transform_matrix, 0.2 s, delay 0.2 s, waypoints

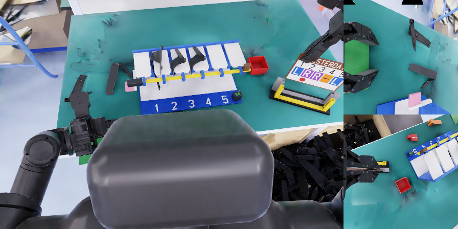R 527 -490 188, 8 25 -96, 91 -41 -4, 4. L 419 233 11, 53 8 -85, 14 -99 0, 71. Camera 5 4 775, 50 -4 -87, -7 -100 0
right matrix: 0.409 0.909 0.078 0.527 0.874 -0.415 0.252 -0.490 0.262 -0.035 -0.964 0.188; gripper: 0.004
left matrix: 0.838 0.139 0.528 0.419 0.116 -0.990 0.077 0.233 0.533 -0.003 -0.846 0.011; gripper: 0.071

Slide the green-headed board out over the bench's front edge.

right matrix: 0.406 0.910 0.078 0.528 0.876 -0.412 0.250 -0.490 0.260 -0.033 -0.965 0.189; gripper: 0.000
left matrix: 0.844 0.140 0.518 0.418 0.120 -0.990 0.073 0.233 0.523 0.000 -0.852 0.011; gripper: 0.070
